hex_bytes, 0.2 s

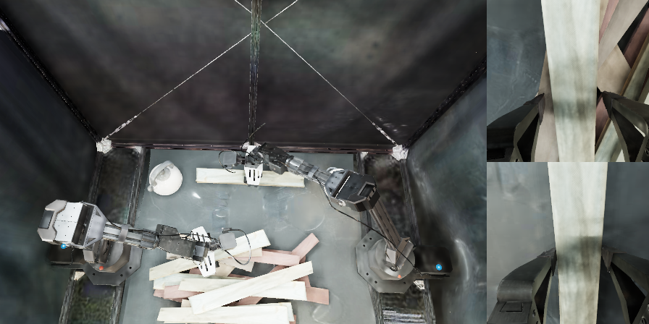R 13 1217 488, -26 97 0, 2 0 100, 47. L -107 1185 194, 24 97 9, 30 1 -95, 62. Camera 1251, 0 91 41, 100 0 0

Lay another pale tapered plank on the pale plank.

7FB7FF8028037FE8000007FC8077FE7FE80B7FB71F
